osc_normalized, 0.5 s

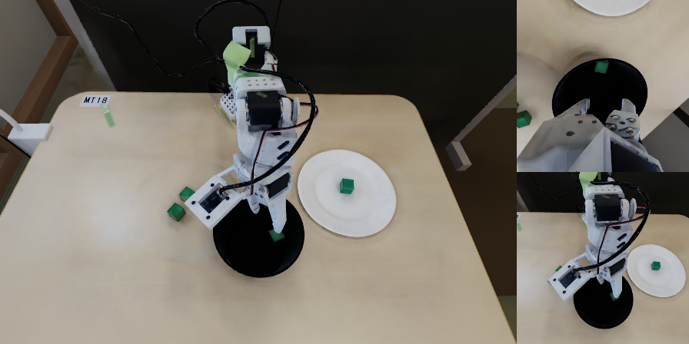R 284 19 102, 28 2 -96, 75 63 23, 37. Camera 441 -11 456, -54 6 -84, 5 100 4

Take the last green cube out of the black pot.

[0.003, 0.041, -0.012, 0.016, 0.000, -0.011, 0.33]
